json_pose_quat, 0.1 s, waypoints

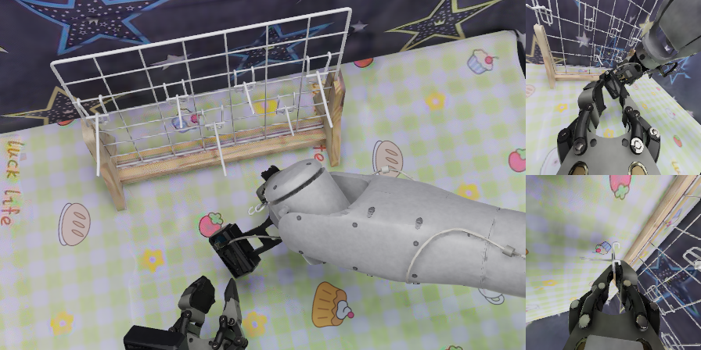R 518 -19 85, 38 9 -92, 79 48 38, 3. L 374 78 182, 95 -30 -1, -28 -90 33, 23. Camera 221 43 1044, 32 -4 -95, -13 -99 0
{"right": {"position": [0.518, -0.019, 0.085], "rotation": [0.145, 0.492, 0.847, 0.137], "gripper": 0.003}, "left": {"position": [0.374, 0.078, 0.182], "rotation": [0.221, 0.710, 0.009, 0.668], "gripper": 0.023}}

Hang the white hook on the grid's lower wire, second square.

{"right": {"position": [0.504, -0.010, 0.112], "rotation": [0.083, 0.567, 0.799, 0.182], "gripper": 0.000}, "left": {"position": [0.376, 0.080, 0.182], "rotation": [0.237, 0.685, 0.019, 0.689], "gripper": 0.024}}
